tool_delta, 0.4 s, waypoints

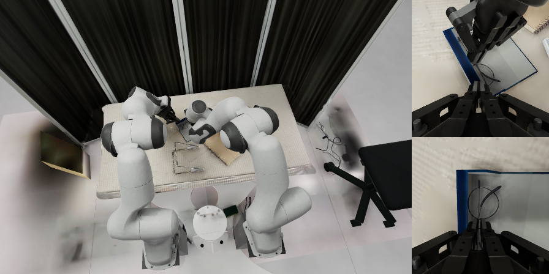R -124 1215 780, -23 91 34, 50 41 -76, 5. L -198 1193 773, 59 81 1, 5 -3 -100, 2. Camera 1255, -2 88 48, 100 2 0

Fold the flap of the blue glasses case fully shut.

R500507484500500500513 L499500503500500500499
